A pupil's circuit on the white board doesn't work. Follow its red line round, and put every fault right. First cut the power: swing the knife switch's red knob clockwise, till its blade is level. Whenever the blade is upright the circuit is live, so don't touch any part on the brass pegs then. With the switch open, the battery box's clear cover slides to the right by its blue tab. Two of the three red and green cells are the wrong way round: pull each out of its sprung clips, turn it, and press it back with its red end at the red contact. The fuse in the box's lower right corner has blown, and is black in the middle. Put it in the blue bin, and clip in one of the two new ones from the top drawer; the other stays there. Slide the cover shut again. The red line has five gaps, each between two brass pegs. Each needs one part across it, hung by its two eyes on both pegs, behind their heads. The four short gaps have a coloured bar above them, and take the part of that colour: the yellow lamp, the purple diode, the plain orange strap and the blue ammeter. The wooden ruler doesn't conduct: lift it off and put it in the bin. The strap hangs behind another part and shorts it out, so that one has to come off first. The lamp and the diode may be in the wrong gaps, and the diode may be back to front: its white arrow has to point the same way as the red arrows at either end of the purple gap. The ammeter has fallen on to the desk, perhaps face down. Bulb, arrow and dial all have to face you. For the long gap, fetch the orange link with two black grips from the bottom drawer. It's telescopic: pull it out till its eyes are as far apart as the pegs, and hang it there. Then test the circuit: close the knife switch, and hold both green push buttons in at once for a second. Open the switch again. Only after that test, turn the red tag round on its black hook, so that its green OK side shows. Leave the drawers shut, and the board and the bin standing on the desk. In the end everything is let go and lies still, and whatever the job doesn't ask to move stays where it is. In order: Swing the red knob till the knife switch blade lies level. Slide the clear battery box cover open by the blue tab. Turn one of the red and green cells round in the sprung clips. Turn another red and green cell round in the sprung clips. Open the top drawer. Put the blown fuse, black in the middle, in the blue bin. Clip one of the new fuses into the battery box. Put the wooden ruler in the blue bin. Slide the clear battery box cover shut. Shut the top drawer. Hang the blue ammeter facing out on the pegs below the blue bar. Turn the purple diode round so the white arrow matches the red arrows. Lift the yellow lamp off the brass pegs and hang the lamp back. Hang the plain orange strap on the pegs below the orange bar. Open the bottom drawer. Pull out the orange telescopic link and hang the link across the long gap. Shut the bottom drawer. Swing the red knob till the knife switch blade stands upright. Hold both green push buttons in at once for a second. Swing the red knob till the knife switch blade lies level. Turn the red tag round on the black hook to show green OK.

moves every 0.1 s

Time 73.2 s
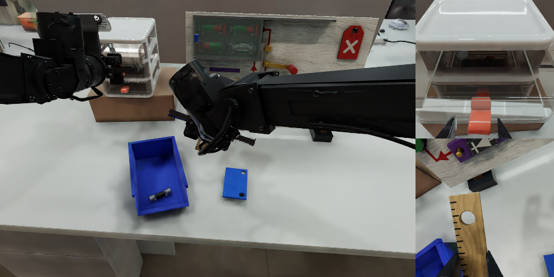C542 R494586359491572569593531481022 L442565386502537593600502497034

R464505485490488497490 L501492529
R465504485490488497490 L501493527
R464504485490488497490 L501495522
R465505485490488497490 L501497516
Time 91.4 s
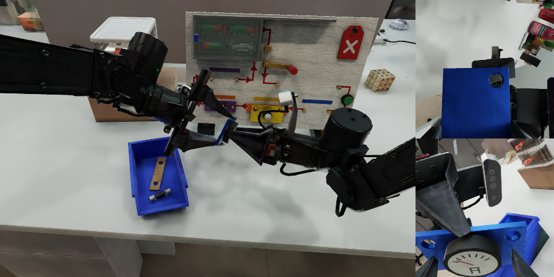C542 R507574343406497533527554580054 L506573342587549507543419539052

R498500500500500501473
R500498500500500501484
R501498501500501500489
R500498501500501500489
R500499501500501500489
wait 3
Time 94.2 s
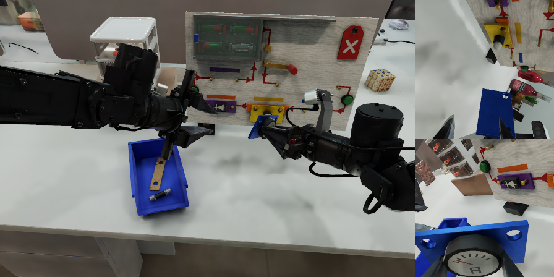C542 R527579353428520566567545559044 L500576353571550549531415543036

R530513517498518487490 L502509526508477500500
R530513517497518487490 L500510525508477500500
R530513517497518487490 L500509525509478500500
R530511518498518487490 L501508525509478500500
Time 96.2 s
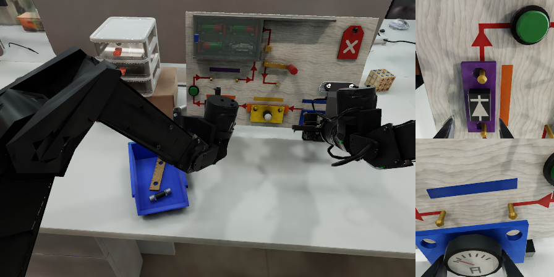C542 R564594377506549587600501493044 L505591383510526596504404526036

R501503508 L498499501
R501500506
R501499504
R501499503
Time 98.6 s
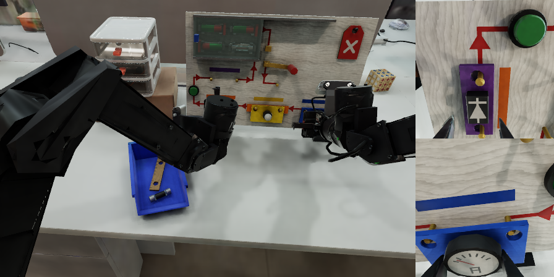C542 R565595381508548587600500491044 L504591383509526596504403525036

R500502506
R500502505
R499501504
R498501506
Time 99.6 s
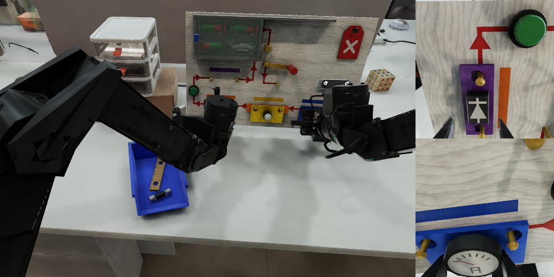C542 R566596384508548587600500491044 L504591383509526596504403525036

R499500500500499500514 L501501505
R499500500500499500512 L502502510
R498498490500499500508 L503502512
R499497482 L504502511
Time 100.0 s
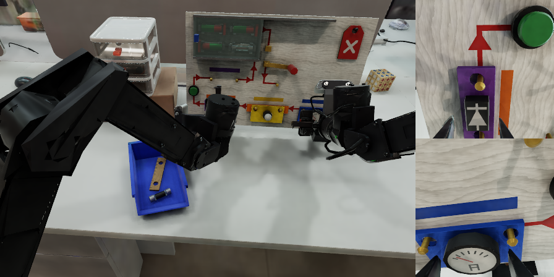C542 R566596382507548587600500491054 L505591386509525596503403525036

R500497484 L503501507
R499496487 L502501504
R499497487 L503500502
R500497487 L502501502
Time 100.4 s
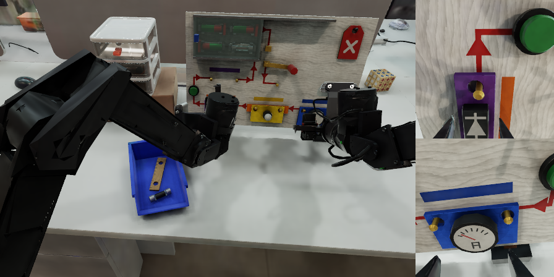C542 R565594378507548588600500492054 L505592388508525596503403525036

R500499488 L502501502
R501499489 L502500502
R500499490 L502500502
R500499491 L502500501
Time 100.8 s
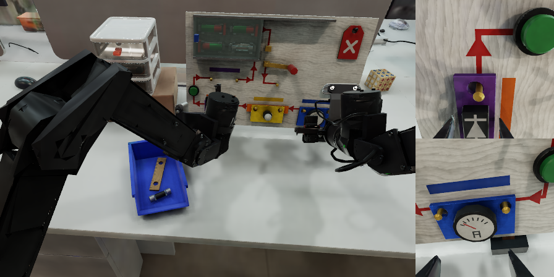C542 R565593374507547588600500492054 L505592388508525596503403525036

R500500490 L502500501
R501500492 L502500501
R501500495
R501502497
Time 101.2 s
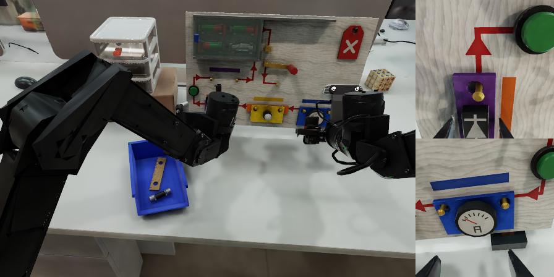C542 R564592373507547588600500492054 L505592389509526596504403525036

R501502497 L500500500500500501473
R501503497 L500500500500500500473
R501503497 L500500500500500500486
R501502498 L500500500500500500491
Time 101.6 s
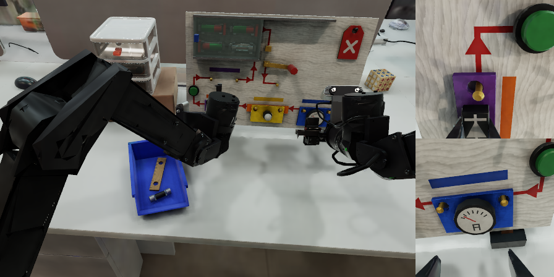C542 R565593372507547588600500492054 L505592389509526596504403525020

L500500500500500500491
L500500500500500500491
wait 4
L501497499
L501495498
L501494494
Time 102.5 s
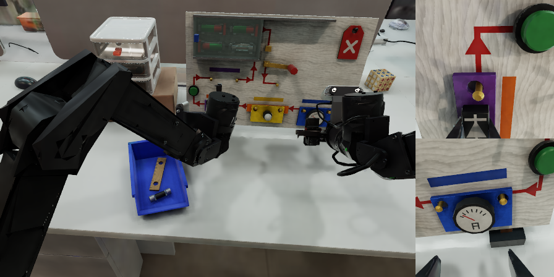C542 R565593372507548588600500492054 L506592388509526596504403526020

L501493490
L500491482
L499491477
L502474478501502505490
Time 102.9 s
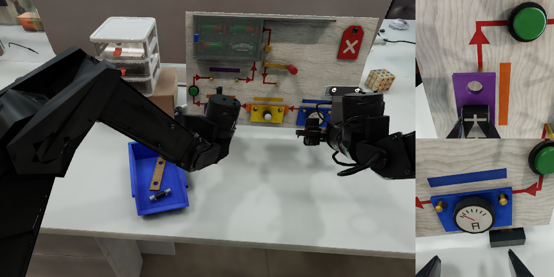C542 R565593372507548588600500492054 L506590382509527596507404527020

L502456483502502510490
L499462492503506528490
L498484497503510545490
L498501498502513555490
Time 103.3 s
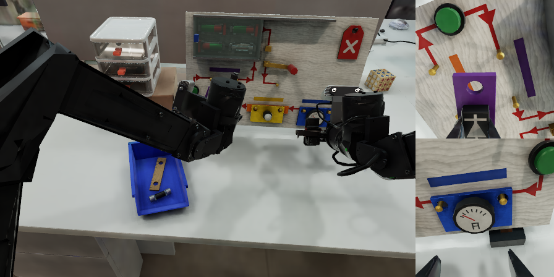C542 R565593372507548588600500492054 L507580379510526596544412520020

L498500499503514557490
L498499499503514558490
L499498500503514558490
L499498500503514558490
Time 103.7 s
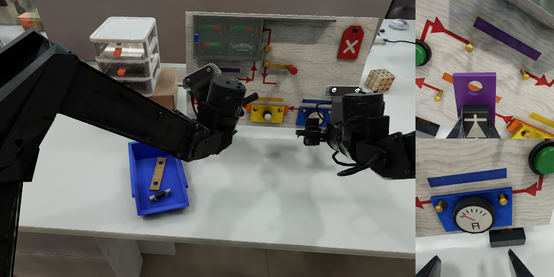C542 R565593372507548588600500492054 L507583378509528596593462503020

L499496500504514557490
L500496500504514557490
L500496500504514557490
L500496500504514557490
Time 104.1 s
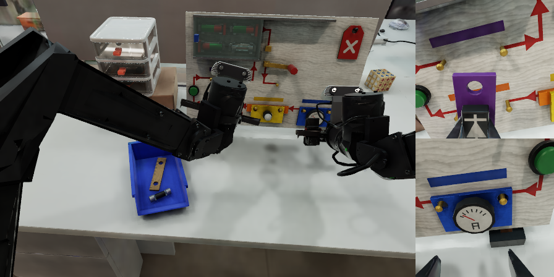C542 R565593372507548588600500492054 L506584378508528596593531483019

L500497500504514557490
L500497500503514557490
L500497500503514557490
L501497499504514557490
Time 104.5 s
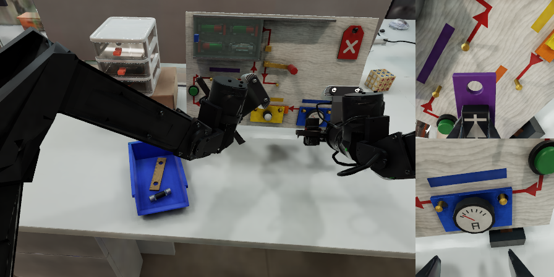C542 R565593372507548588600500492054 L504584378507528596546585472020

L501497499504514557490
L502482507503510542490
L503467515503506526490
L502473516502503512490
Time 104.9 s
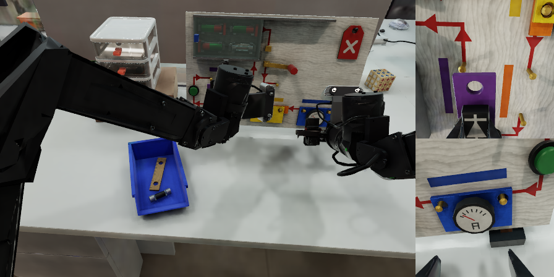C542 R565593372507548588600500492054 L505579380507526596500596474020

L499488511501501505490
L499499508
L501501508
L502500508
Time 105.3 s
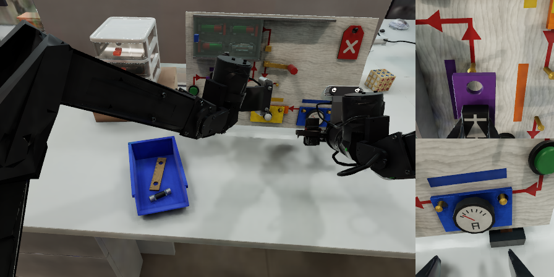C542 R565593372507548588600500492054 L504577385506526596495596474019

L502499508
L501498506
L501498503
L501497501
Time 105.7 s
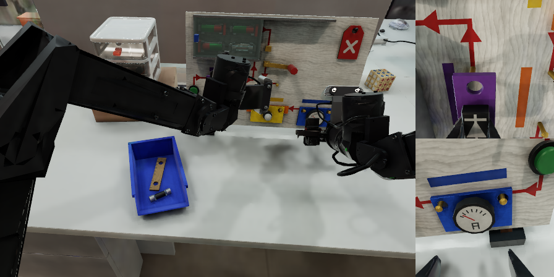C542 R565593372507548588600500492054 L504577387506526596495596474020

L501497501
L501498500
L501497500
L501498500
L501498500
L501498500
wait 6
L500500503
L500501505500500499490
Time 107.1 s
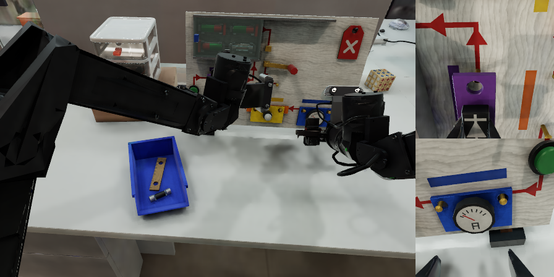C542 R565593372507548588600500492054 L505576387506525597496597475020

L499502506
L498504507
L498503505
L498503502
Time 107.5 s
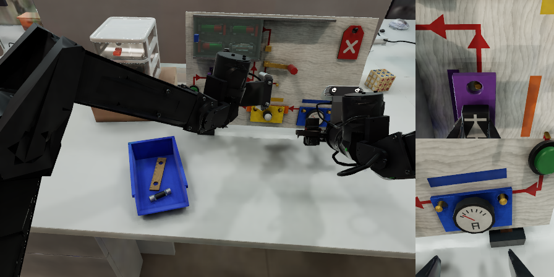C542 R565593372507548588600500492054 L505577389507525597497597475020

L498503501
L499503500
L499502500
L499502501
L499503503
L500504506
L500503505
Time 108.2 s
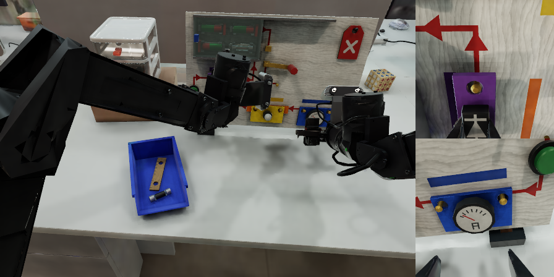C542 R565593372507548588600500492054 L505577390506525597497597475020

L500503505
L500503506
L501502504
L500502502
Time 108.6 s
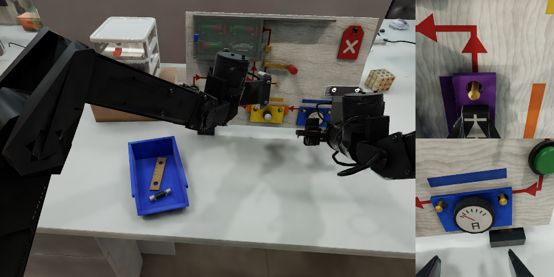C542 R565593372507548588600500492054 L505578392506525597497597475020

hold
hold
hold
L500501500499500501514
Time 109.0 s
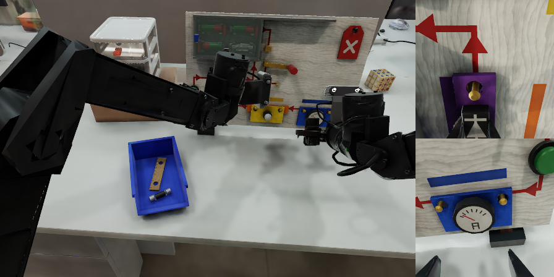C542 R565593372507548588600500492054 L505578392506526596497597475021

L500501500499500501512
L500501500500500501509
hold
hold
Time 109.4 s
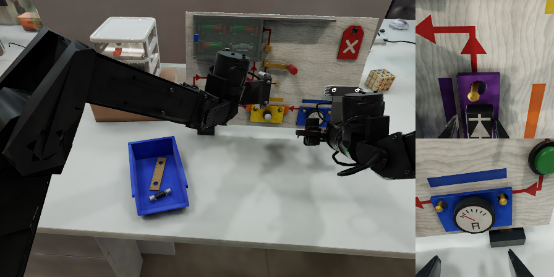C542 R565593372507548588600500492054 L505578392506526596496597474031

hold
L499497485
L499493470
L500490475
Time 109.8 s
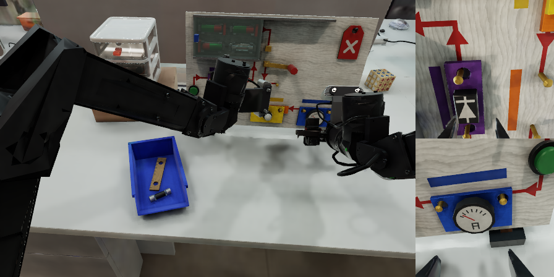C542 R565593372507548588600500492054 L505579386506527596494596473031

L498483479502506496505
L493485477501511495505
L491484483501516494500
L494483490501519494500
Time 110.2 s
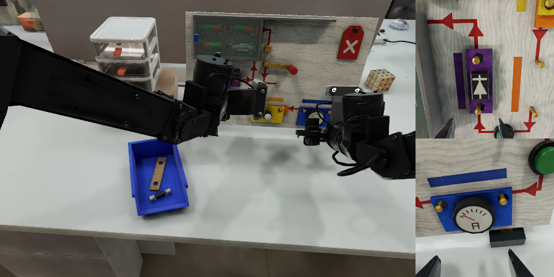C542 R565593372507548588600500492054 L502574379521527594496596474035

L495487494501520494500
L494488493501520495500
R485499500501500500483 L496489493501519495500
R470499501502500500483 L497488493501517496500
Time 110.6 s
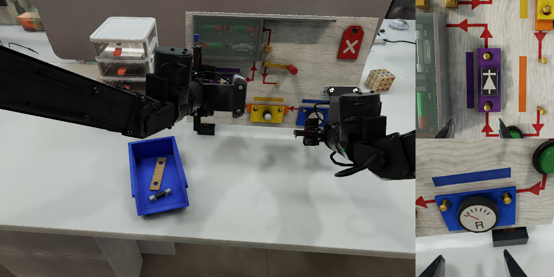C542 R561593372507547588600499492043 L498571378543525587496597474035

R465499502503500501490 L499491493501514496500
R467499502503501501500 L500494495501509498500
R466498503504502500500 L502496497501504499500
R467498503504501500500 L502496498
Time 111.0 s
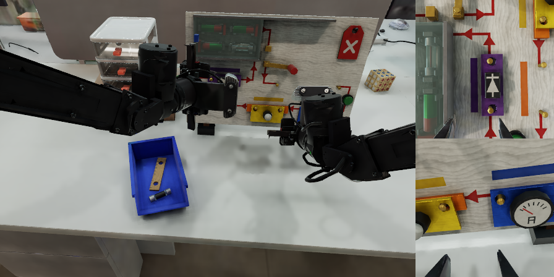C542 R547593373507544589600499493038 L498570377552524582496597475035

R470499503504501500500 L501496498
R474498504504502500500 L501496498
R476498504504502500500 L501497498
R480498504503501501500 L501498499
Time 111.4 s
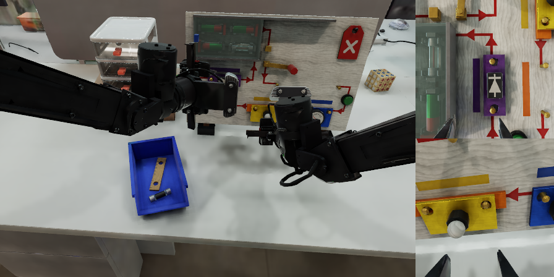C542 R537592374508541591600499492038 L498570377552523582496597475035

R488499503
R494500507
R497502510
R499503510
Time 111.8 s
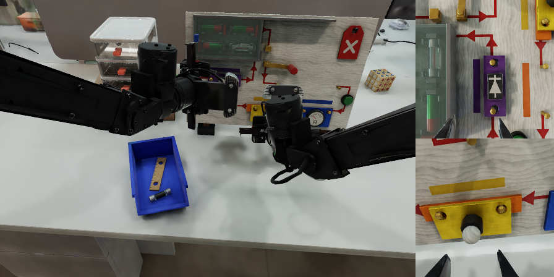C542 R534592376507540591600500492038 L498570377552523582496597475035

R499503509
R499502509
R498502509
R497503509
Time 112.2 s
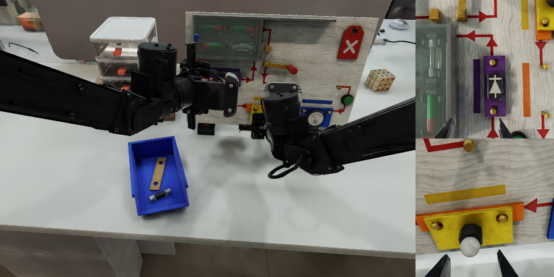C542 R535593379508539592600500491038 L498569377552523582496597475035

R498504506
R499503502
R499502501
R499502501
R499502501
R499502501
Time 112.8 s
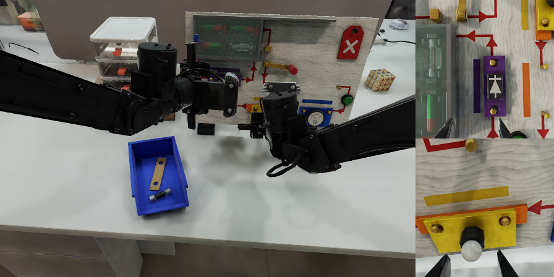C542 R534593380508539592600500491038 L498569377552523582496597475035

hold
hold
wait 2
R500502504
R499502508
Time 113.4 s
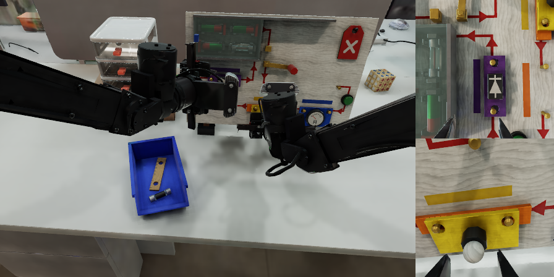C542 R534594381508540591600500492038 L498569377552523582496597475035

R499502508
R500502507
R500502506
R499502507
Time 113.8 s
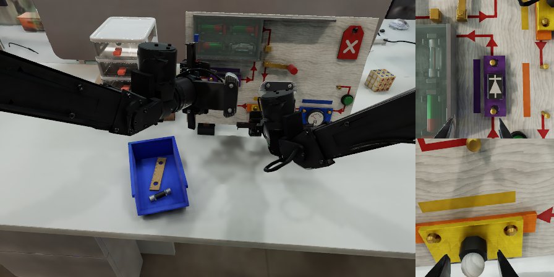C542 R534595384508540591600500491038 L498569377552523582496597475035

R500501505
R500501504
R500501504
R500501503
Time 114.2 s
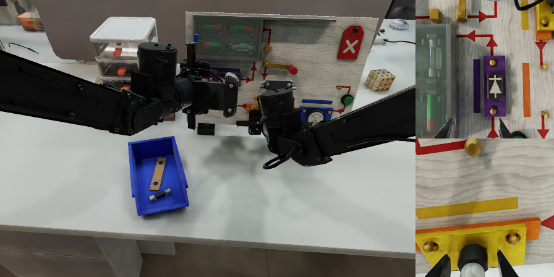C542 R534595386508540591600500491038 L498569377552523582496597475035

hold
R500500500501500500473
R500499500501500500473
R499499500501500500485
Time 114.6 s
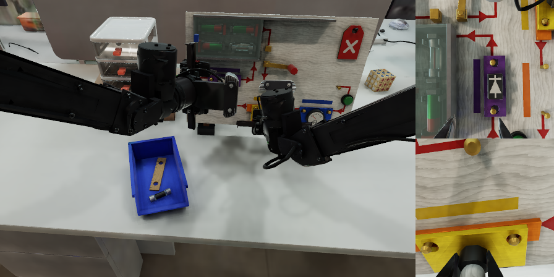C542 R534595386508540591600500491022 L498569377552523582496597475035

R500499500501500500490
R500499500501500500490
R500499500501500500490
hold
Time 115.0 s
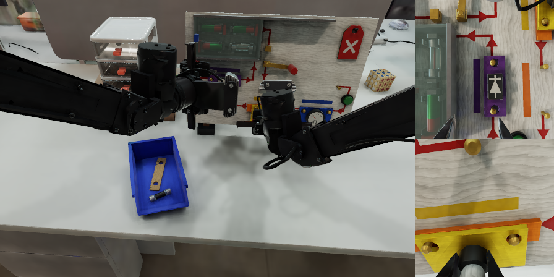C542 R534595386508539592600500492022 L498569377552523582496597475035

hold
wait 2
R499497499
R498495499
R498495495
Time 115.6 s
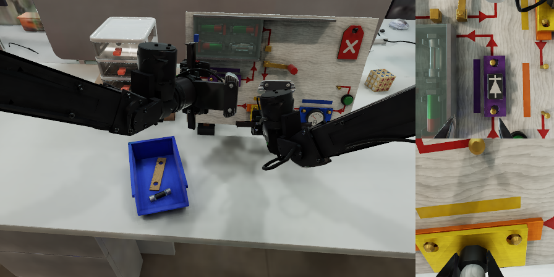C542 R534595385508539592600499492022 L498569377552523582496597475035

R499494491
R501490479
R502488468
R503489477
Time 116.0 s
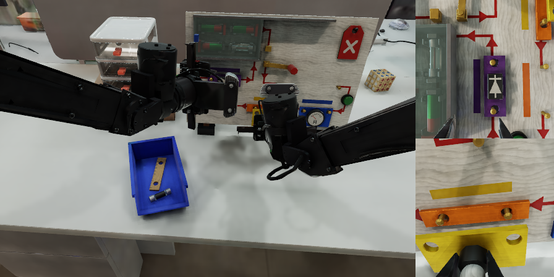C542 R534592377507539592600499493022 L498569377552523582496597475035

R517488490
R530488496
R535484498
R533484498
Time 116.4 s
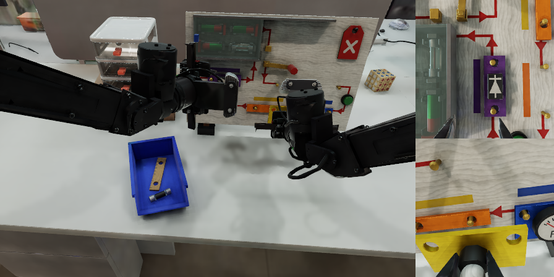C542 R544588375509538592600500490022 L498569377552523582496597475035

R532486498
R531488499
R533488499
R533488498
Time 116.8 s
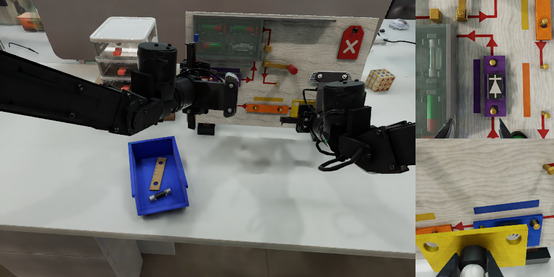C542 R557583374509538592600500490022 L498569377552523582496597475035

R531488498
R531488498 L512508500
R533488498 L525516500
R531488498499498499490 L530521500
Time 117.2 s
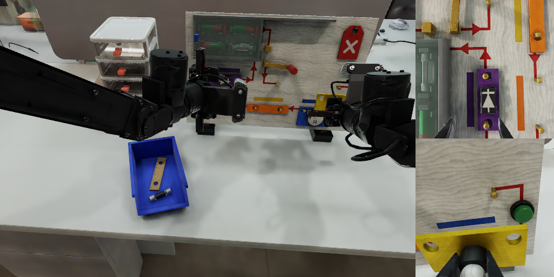C542 R569579374509538592600500490022 L502572376553523582496597476035

R517493498 L529520501
R503498498 L528518503
R497500499 L527517503
R498500499 L528519502
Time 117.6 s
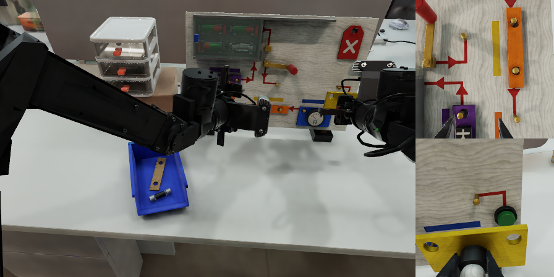C542 R574577373509539592600499491022 L515581375553523581495597475035

L529519503
L528519502
L526519502
L523516504
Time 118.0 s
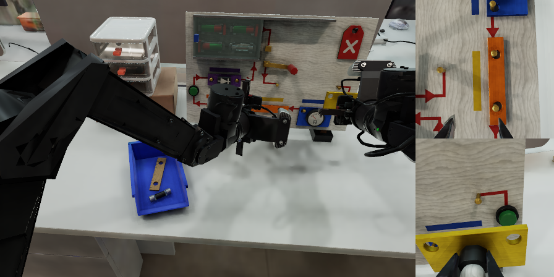C542 R573577373508539592600500492022 L526588375553523581495597476035

L521514503
L517512503
L511508503500499499500
L505506507
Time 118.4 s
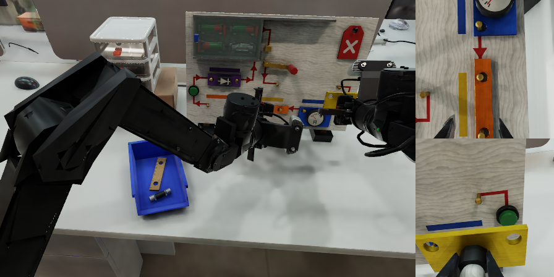C542 R573577373508539592600500492022 L532592375553523581495597476035

L502504510
L501505511
L501506510
L501506509
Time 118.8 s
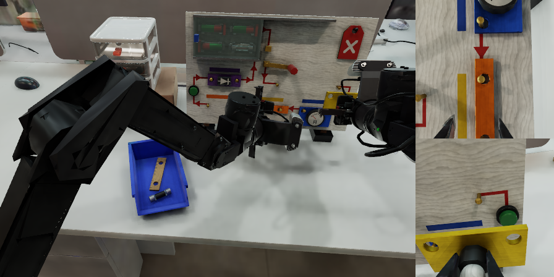C542 R573577373508539592600500492022 L533592379553522582496597477035

L501506508
L502507507
L501507506
L500506503
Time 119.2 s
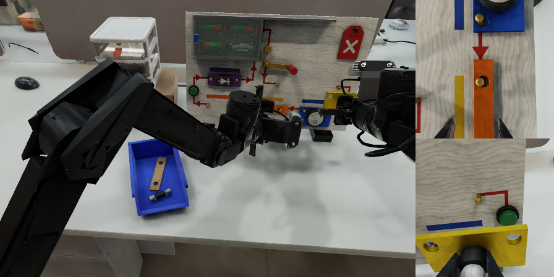C542 R573577373508539592600500492022 L534593381553522582496597477035

L500504502
L500504501
L500504501
L499505501
L499503501
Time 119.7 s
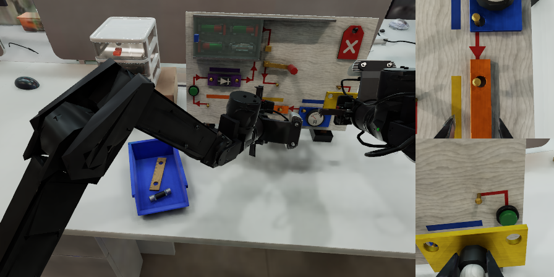C542 R573577373508539592600500492022 L533594381552523582496597476035

hold
hold
hold
L501502505
L501503508
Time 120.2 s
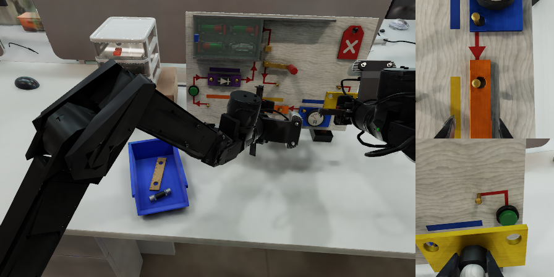C542 R573577373508539592600500492022 L534594382553523582496597476035

L500504507
L499503506
L500502507
L501502507
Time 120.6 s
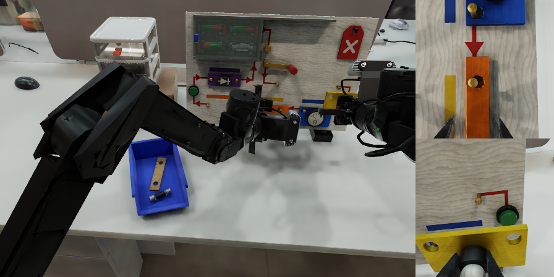C542 R573577373508539592600500492022 L534596385552523582496597476035

L501502504
L500501504
L500501505
L500501504
